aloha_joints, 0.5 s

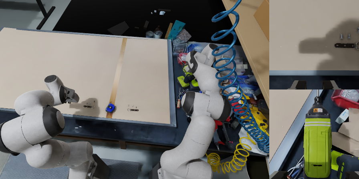R joints -11 35 -4 -81 11 122 -1, 727 -463 220, 15 9 -98, 45 -89 -1, 69. L joints 15 -10 12 -153 4 143 68, 371 483 153, 0 0 -100, -1 -100 0, 19. Camera -127 -40 1154, 55 3 -83, 9 -100 2
[0.253, -0.171, 0.203, -2.669, 0.061, 2.497, 1.193, 0.24, -0.189, 0.613, -0.066, -1.405, 0.190, 2.138, -0.017, 0.88]

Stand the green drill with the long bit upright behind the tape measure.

[0.254, -0.171, 0.203, -2.669, 0.061, 2.497, 1.193, 0.25, -0.160, 0.808, -0.060, -1.168, 0.176, 2.103, 0.017, 1.00]
